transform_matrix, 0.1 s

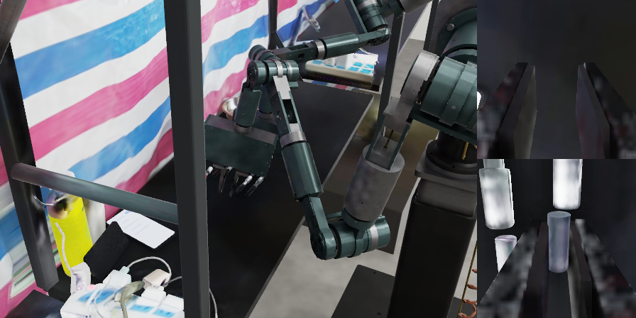R 462 51 21, 10 7 -99, 99 1 11, 8. L 429 261 107, 20 5 -98, -94 -26 -21, 17. Camera -53 1131 816, 39 -75 -54, -88 -47 1
right matrix: -0.015 0.994 0.104 0.462 0.997 0.007 0.075 0.051 0.074 0.105 -0.992 0.021; gripper: 0.008
left matrix: 0.262 -0.944 0.202 0.429 -0.965 -0.257 0.049 0.261 0.005 -0.208 -0.978 0.107; gripper: 0.017

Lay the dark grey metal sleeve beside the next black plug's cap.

right matrix: -0.006 0.994 0.106 0.462 0.998 -0.001 0.069 0.051 0.068 0.106 -0.992 0.019; gripper: 0.003
